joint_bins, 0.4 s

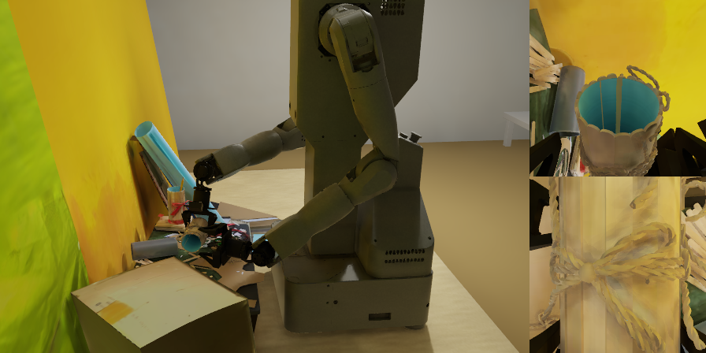R joints -7 -9 36 82 41 -35 56, 465 64 129, 14 40 -91, 98 -20 6, 66. L joints -18 1 2 -73 75 21 41, 450 150 137, 91 -41 4, -4 1 100, 89. Torso joints -573. Base. Camera 415 1848 979, -9 -93 -34, -100 10 0

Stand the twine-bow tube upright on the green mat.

129 130 125 128 130 129 129 71 139 130 118 136 135 121 123 255 128 128 128 128
